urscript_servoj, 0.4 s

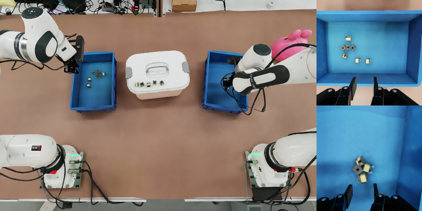R joints 5 3 14 -155 2 159 22, 383 -386 54, 0 1 -100, -6 -100 -1, 41. L joints 0 -16 -12 -146 -4 130 77, 418 439 212, -1 0 -100, -100 -6 1, 34. Camera -87 23 1040, 35 0 -94, 0 -100 -1
servoj([0.0949, 0.0593, 0.2466, -2.7057, 0.0322, 2.7822, 0.3880]) # right
rq_move(138) # right
servoj([-0.0075, -0.2825, -0.2179, -2.5502, -0.0648, 2.2762, 1.3482]) # left
rq_move(159) # left

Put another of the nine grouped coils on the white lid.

servoj([0.0956, 0.0985, 0.2342, -2.6796, -0.0326, 2.7934, 0.4287]) # right
rq_move(139) # right
rq_move(160) # left
